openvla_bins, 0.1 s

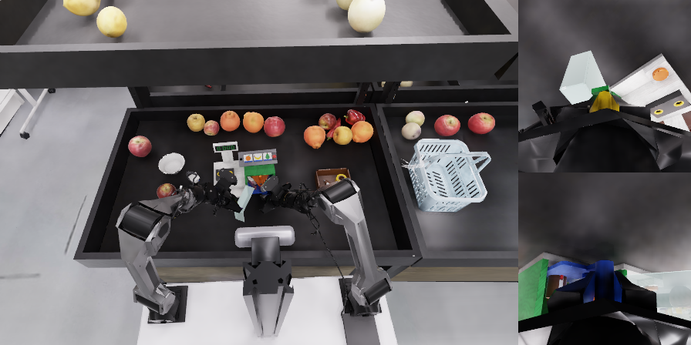R 24 91 1174, -56 -6 83, -66 63 -40, 21. L -99 101 1083, 33 19 93, -77 -51 37, 17. Camera 1084, -2 -54 -84

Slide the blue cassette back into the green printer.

128 127 129 128 128 128 0 128 128 128 128 128 128 41
